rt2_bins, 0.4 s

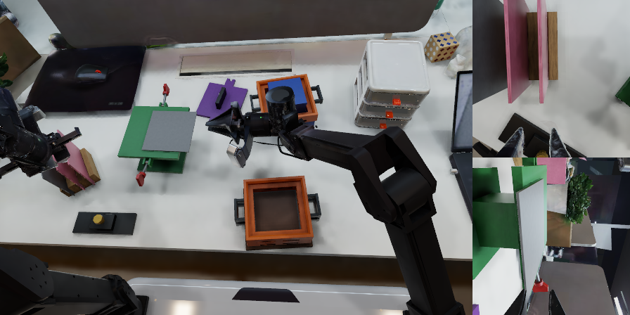R 414 142 128, 5 99 -12, 0 12 99, 17. L 288 476 178, 28 18 -94, 56 -83 0, 15. Camera -11 -9 742, 48 12 -87, 6 -99 -11

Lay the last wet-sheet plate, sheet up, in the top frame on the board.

0 129 139 117 128 128 128 204 128 128 128 128 128 128 211
